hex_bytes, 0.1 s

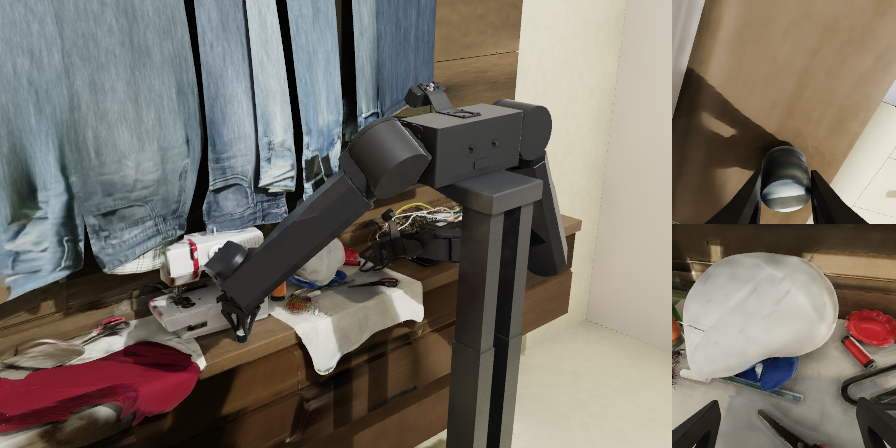R 99 785 1937, -77 34 54, 58 -1 82, 81. L -231 878 1643, 1 100 3, 87 0 -49, 28. Camera 906, 0 34 94, 100 0 0

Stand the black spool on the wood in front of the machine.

8008008008008008002F2804805804800800800BB9
